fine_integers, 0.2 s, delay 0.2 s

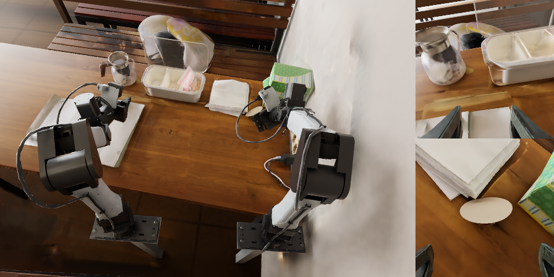R 419 -215 89, 61 27 -75, 55 -82 15, 94. L 422 309 127, 93 -18 -31, -22 -97 -11, 44. Camera -148 -18 823, 52 1 -86, 6 -100 3
41940,-21545,8890,-27287,-9153,-10860,9356,42237,30892,12660,24761,-3801,18221,4395

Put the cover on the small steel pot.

44136,-20490,6154,-26592,-10122,-11443,9296,37891,26143,15144,21889,-6122,18278,4470
